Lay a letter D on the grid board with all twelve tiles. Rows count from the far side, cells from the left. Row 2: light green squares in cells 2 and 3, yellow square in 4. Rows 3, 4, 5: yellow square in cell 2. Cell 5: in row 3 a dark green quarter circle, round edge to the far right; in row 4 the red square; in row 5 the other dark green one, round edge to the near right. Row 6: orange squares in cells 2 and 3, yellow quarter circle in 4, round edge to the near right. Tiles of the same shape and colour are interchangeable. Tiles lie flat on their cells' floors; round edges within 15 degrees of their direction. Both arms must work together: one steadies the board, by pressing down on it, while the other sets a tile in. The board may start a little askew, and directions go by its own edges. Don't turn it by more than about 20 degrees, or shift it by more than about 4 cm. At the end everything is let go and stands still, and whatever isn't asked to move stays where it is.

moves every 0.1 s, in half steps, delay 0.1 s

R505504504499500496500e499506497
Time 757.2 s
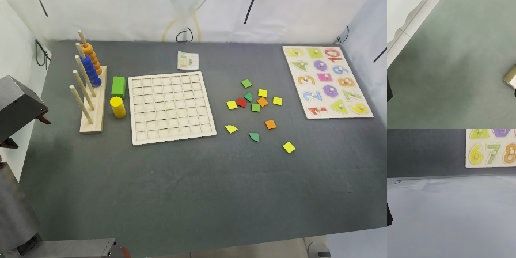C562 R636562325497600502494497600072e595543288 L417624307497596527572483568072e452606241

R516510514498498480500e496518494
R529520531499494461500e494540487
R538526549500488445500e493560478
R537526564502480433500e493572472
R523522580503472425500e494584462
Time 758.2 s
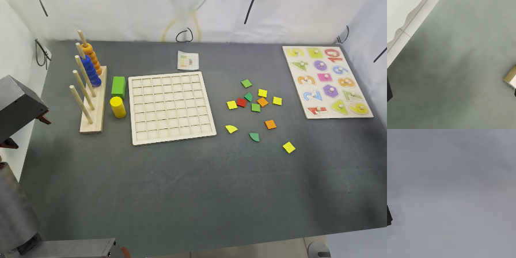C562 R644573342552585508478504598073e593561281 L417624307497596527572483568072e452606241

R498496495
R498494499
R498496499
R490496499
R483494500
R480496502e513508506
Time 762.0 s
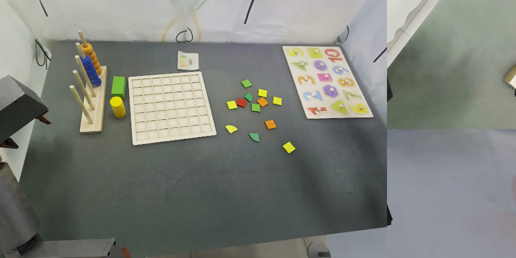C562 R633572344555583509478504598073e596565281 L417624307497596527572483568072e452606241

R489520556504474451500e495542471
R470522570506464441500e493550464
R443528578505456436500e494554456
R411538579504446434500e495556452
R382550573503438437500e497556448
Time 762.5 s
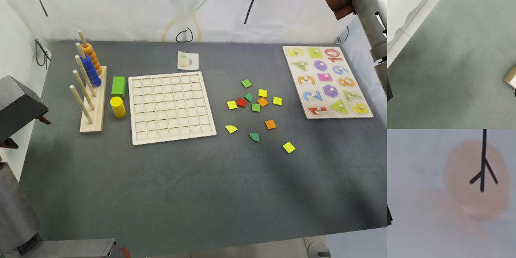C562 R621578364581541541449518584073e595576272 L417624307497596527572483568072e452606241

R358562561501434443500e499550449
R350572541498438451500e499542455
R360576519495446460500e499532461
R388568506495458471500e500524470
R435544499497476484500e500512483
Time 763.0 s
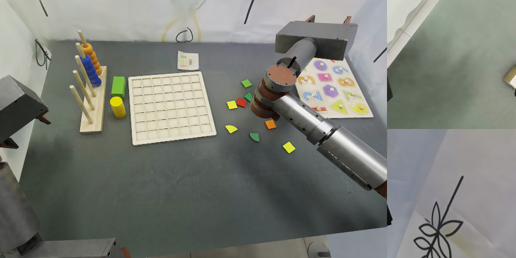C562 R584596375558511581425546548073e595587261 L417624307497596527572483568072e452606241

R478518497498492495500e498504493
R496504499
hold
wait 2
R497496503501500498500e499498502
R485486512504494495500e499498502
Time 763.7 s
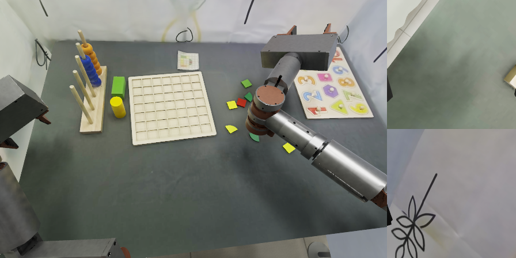C562 R581598374555510583425549544073e595588259 L417624307497596527572483568072e452606241

R468472521509484493500e503502499
R452460530512476489500e503504497
R436452533513472486500e499502497
R419448531513468481500e498500499
R403446530512462477500e500502500
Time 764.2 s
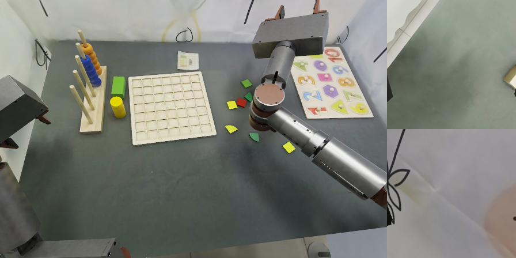C562 R565586383534494594422554531073e594588259 L417624307497596527572483568072e452606241

R390450523514458473500e503502499
R383460513511458468500e501502498
R378476504509458463500e501502498
R377492495506458460500e501502498
R382512487502460456500e501504498
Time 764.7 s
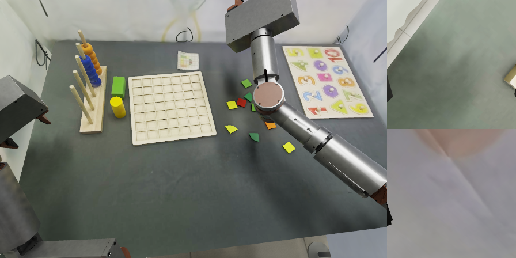C562 R531577386487482598436576506073e594588259 L417624307497596527572483568072e452606241

R388532480501460454500e501504498
R402554477497464453500e501504498
R424568476495472454500e500502500
R439576475492474455500e500502500
R457580477492478457500e501502498
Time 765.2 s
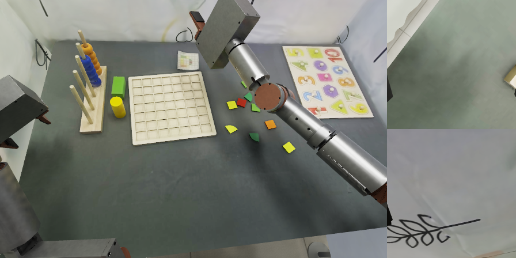C562 R505592379451500587477596487073e594589258 L417624307497596527572483568072e452606241

R475580481493482459500e500502500
R486574485493486466500e500500500
R496562488493492472500e497500497
R499544491494494481500e497500497
R502524494498496489500e502500501
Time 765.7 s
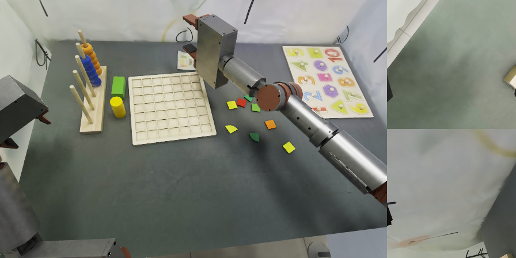C562 R501610375444522580508597479073e595589258 L417624307497596527572483568072e452606241

R501506498e500500500
hold
hold
hold
hold
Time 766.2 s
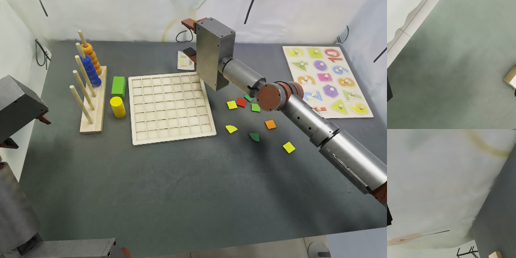C562 R501611374444523580510597479073e595589258 L417624307497596527572483568072e452606241

R495498496501498498500e497500497
R477494481503492491500e498500499
R458488462508482482500e503500503
R446482443514474473500e509502505
R441486427514472465500e511500506
R443492415519470456500e512500508
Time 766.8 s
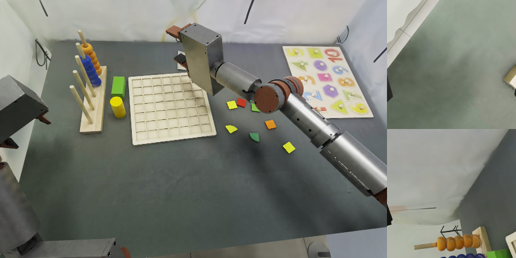C562 R490610361436531570534594490073e596590259 L417624307497596527572483568072e452606241

R454498408523470451500e515500512
R466506402525470445500e517500512
R487512404528474442500e518500515
R505512411534480444500e520500515
R524514417536486445500e522500516
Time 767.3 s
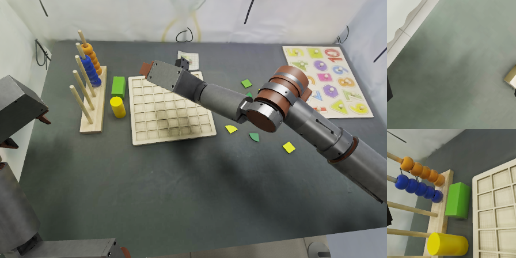C562 R484613336440548564575561524073e600589262 L417624307497596527572483568072e452606241

R536506426537490449500e521498518
R545500437537494455500e521496518
R552494448536498462500e521496520
R552488454533500467500e519494517
R549486462528500474500e518496517
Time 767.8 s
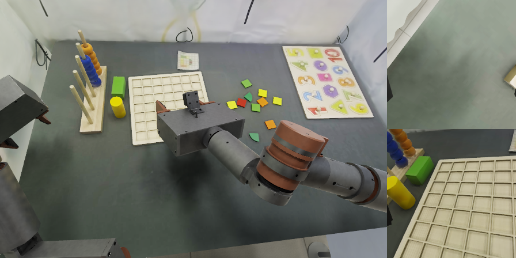C562 R498613320458546578591515539073e606589266 L417624307497596527572483568072e452606241

R542490470524500481500e516496514
R531490479518500489500e511498510
R517494487510500495500e506498506
R506498496e501498503
hold
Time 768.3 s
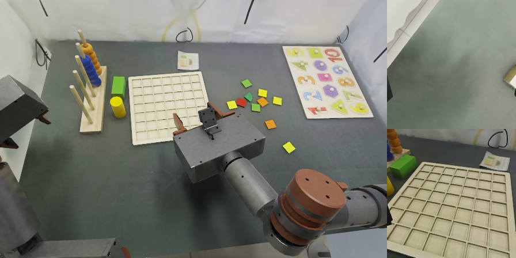C562 R505610315463538584591500541073e608588268 L417624307497596527572483568072e452606241

hold
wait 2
R501514504500504500500e494504492
R502546511500512500500e483516471
R506578513499520502500e471528448
R511598504498522499500e469532436
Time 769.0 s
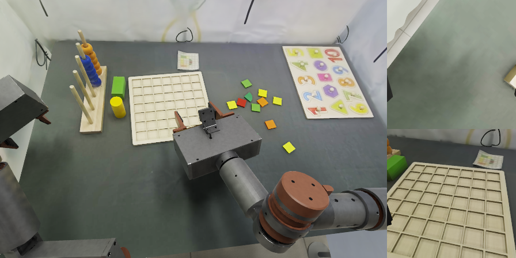C562 R506619318470537588595501532073e606590264 L417624307497596527572483568072e452606241

R515596494499518496500e472526440
R508562490499510497500e482516460
R503524492e495508484
R501506496
hold
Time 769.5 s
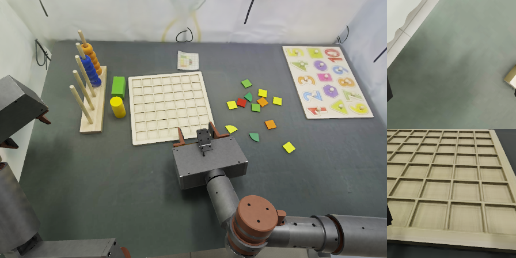C562 R508633317479539590597499523073e601595254 L417624307497596527572483568072e452606241

hold
hold
R500502500500500500460 L500500500500500500460
R500504500500500500460 L500500500500500500460
R498504499500500500460 L500500500500500500479
R498504499500500500463 L500500500500500500494e480508495
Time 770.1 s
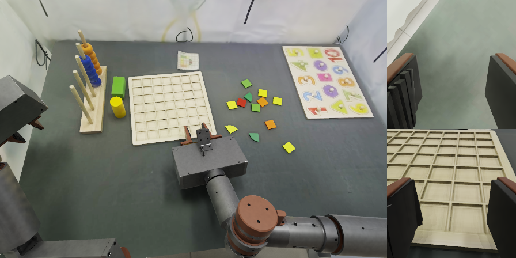C562 R508633317479538590597499523020e601595254 L417624307497596527572483568034e452606241

R500504500500500500480 Le477510494
R500504500
R500504500
R500504500
R500506500
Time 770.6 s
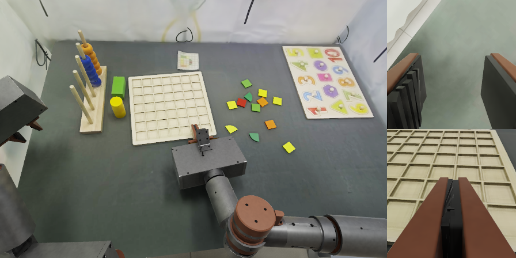C562 R508634317479538590597499523000e601595254 L417624307497596527571483568032e449607240

R500506500 Le477508494
R500506500 Le474508495
R500504500
R500504500
R500506500
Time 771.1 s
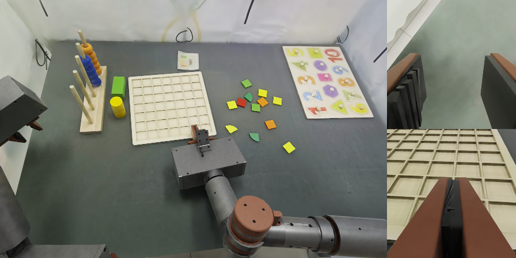C562 R508635318479538590597499523000e600595254 L417624307497596527571483568032e447608240

R500506500
R500504500
R500504500 Le480506495
R500506500 Le479506495
R500506500
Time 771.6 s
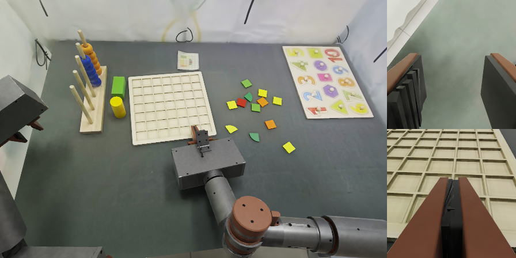C562 R508636318479538590597499523000e600595253 L417624307497596527571483568032e445608239

R500504500
R501504498
R500506500
R500506500
R500500500
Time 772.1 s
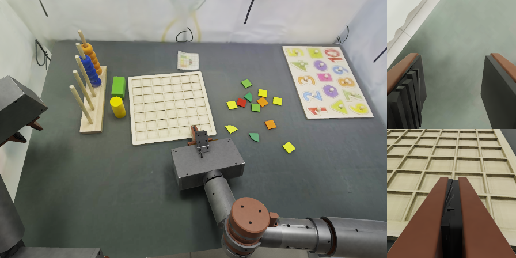C562 R508636318479537590597499523000e600595253 L417624307497596527571483568032e444609239

hold
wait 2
R500504500
R501506498
R501506498
R501506498
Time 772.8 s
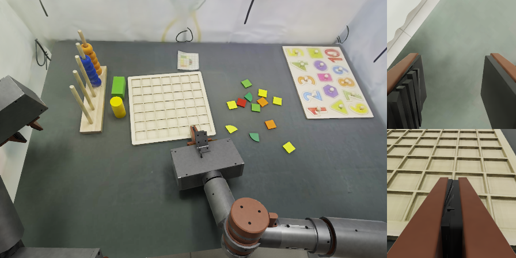C562 R507636318479537590597499523000e600595253 L417624307497596527571483568032e445608240

R503504499
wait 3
L499470504e517484525
L503406510501500503500e551440579
L517362506e575404606
L527384503503500497500e561412587
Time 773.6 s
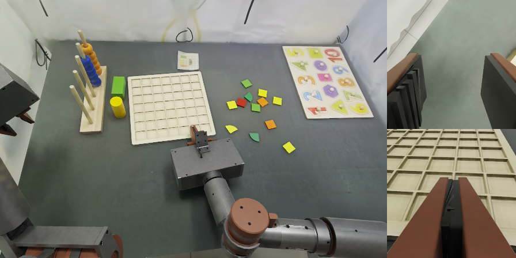C562 R507636318478537590597499523000e600595253 L418608307495596526572486568032e450601248

L516450503e526460536
L505488504
hold
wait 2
L505496510500504500500e499498504
L517490538505518504500e497494508
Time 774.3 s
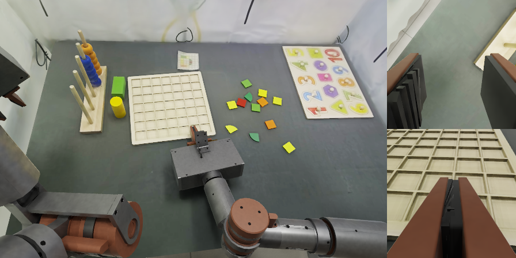C562 R507636318478537590597499523000e600595253 L421601308497596527573484567032e456592258

L536480574511536510500e498490512
L563470604516552514500e496486518
L597464624519566517500e494482523
L629464629519574519500e493478525
L662468624519582519500e492472529
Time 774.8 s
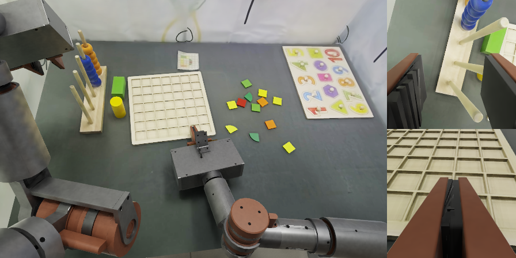C562 R507636318478537590597499523000e600595253 L442594337503591542598488518032e455588262

L693478609519588517500e493470532
L713494582516590516500e493468532
L722514549513588513500e495464532
L714536517507584511500e496464530
L699558488503578510500e497464528
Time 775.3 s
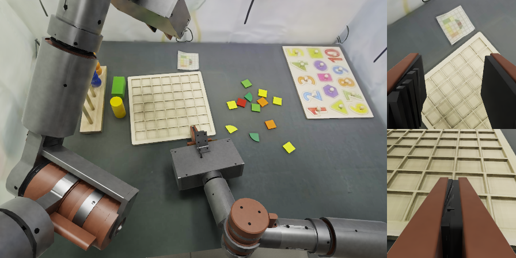C562 R507636318478537590597499523000e600595253 L500595356530586541578502437032e454580270

L670574468499568508500e497464527
L637590458495558507500e498464525
L602594457492546504500e499466521
L566588462492534506500e500468519
L546580471494526504500e500470517
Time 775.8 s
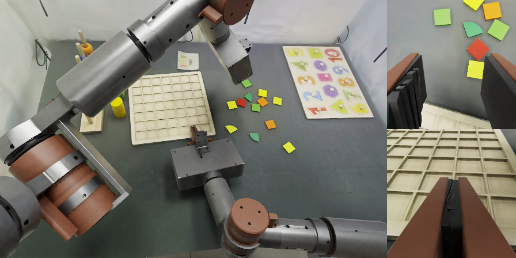C562 R507636318478537590597499523000e600595253 L535618346542589518537501407032e453571276

L523570483495518502500e500476513
L509558486495512502500e501482509
L502542494497506501500e500486506
L499522497e499492504
L498508499e501496503
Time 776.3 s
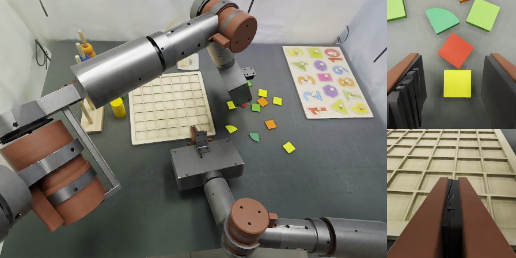C562 R507636318478537590597499523000e600595253 L538631343543590511527499404032e453566279

hold
hold
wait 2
L501516498e505502498
L504544495500502500500e510514491
L505548493e512516489
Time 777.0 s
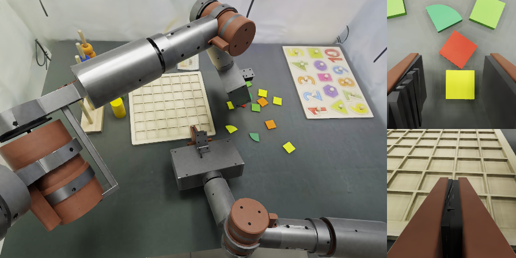C562 R507636318478537590597499523000e600595253 L538635343543590512527500404032e453566279

L502526494e506510494
L499506497
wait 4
L503502499
hold
hold
L501502498
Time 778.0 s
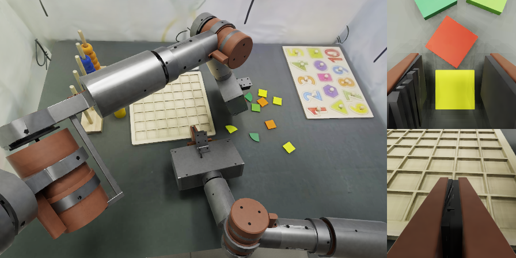C562 R507636318478537590597499523000e600595253 L539639342542590511526500404032e455568278

L501504498
L500504500
L500504500
L500504500
L500504500
L500504500
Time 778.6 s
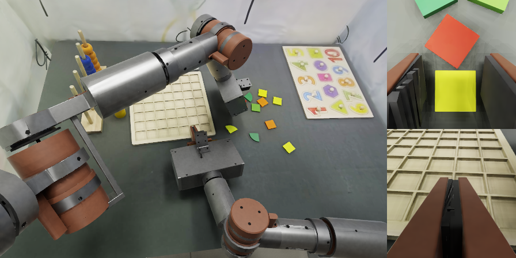C562 R507636318478537590597499523000e600595253 L539640342543590511527499404032e455568277

L500504500
L500504500
L501504498
L501504498
L500500500
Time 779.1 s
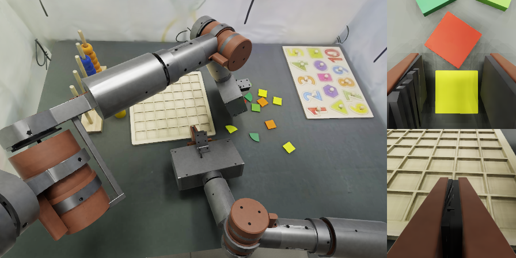C562 R507636318478537590597499523000e600595253 L539640342543590511527499404031e455569277

L500500500
hold
L499500497
L499498497
hold
L500500500500500500489
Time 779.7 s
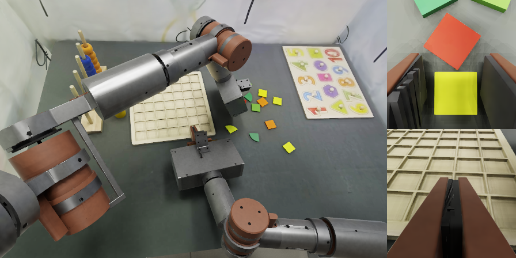C562 R507636318478537590597499523000e600595253 L539640342543590511527500404031e455569277

L500500500500500500489
L500498500500500500495
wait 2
L501466498500500500506
L500430500
L499454502
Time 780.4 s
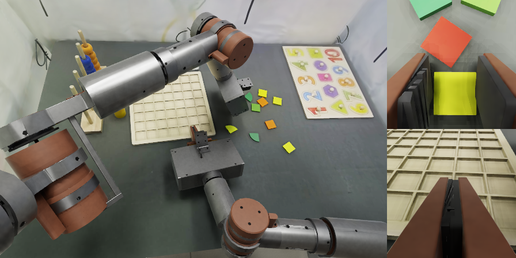C562 R507636318478537590597499523000e600595253 L539634341543590511526499404025e454568278

L499488502
hold
hold
hold
L480504508e489504501
L425510527499502502500e461512503
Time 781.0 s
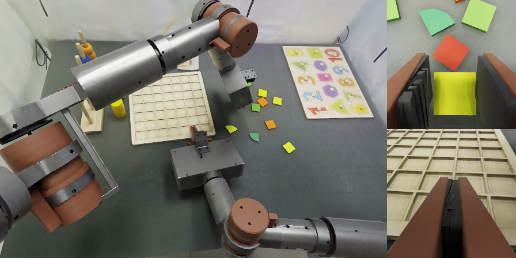C562 R507636318478537590597499523000e600595253 L538631342543590512526500403025e449567279

L364516546497506501500e429520503
L322516557498506499500e409522500
L314512550500504500500e405522495
L339506537503504499500e419518491
L395500523e448510492
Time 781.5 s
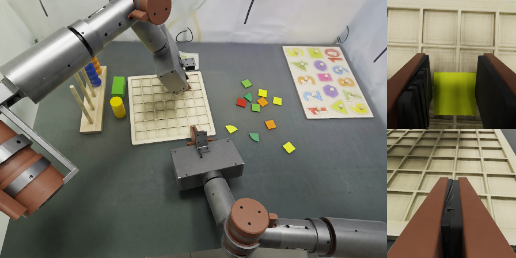C562 R507636318478537590597499523000e600595253 L495635354542590509520500402025e433571279

L459500507e480502497
L491500501
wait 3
L503502499
L503504499
L503504499500502500500
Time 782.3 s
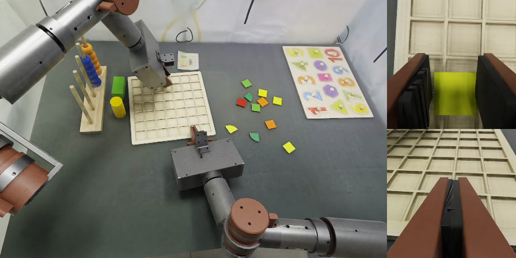C562 R507636318478537590597499523000e600595253 L490635355543590509521500402025e428573278

L503504499
L503504499
L503504499
L501504498500502500500
L501504496
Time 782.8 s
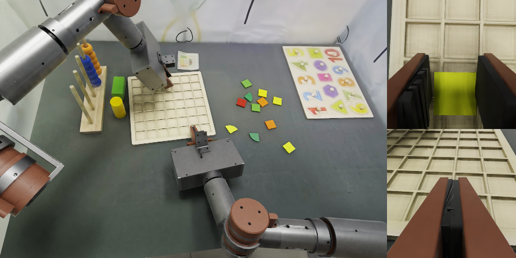C562 R507636318478537590597499523000e600595253 L490636355543590508519500402025e428573278

L503504499
L503504499500502500500
L503502499
L503504499
L503504499
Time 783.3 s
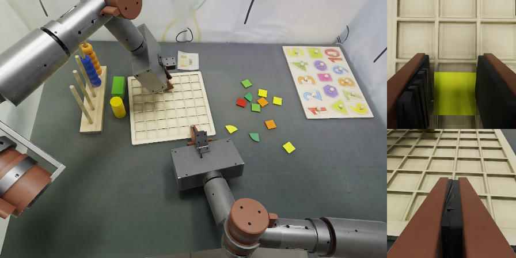C562 R507636318478537590597499523000e600595253 L491637354543590508518500402025e429573278

hold
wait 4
L503504499
L503504499
L502504501
L502504501
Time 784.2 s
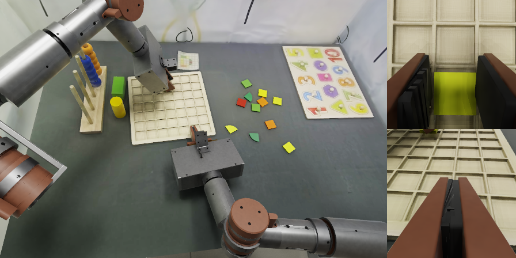C562 R507636318478537590597499523000e600595253 L492638354543590508518500402025e429573277

hold
hold
hold
hold
hold
L502498501
L502494501
L502496501
hold
hold
hold
hold
L499498502
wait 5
L500500500500502500514
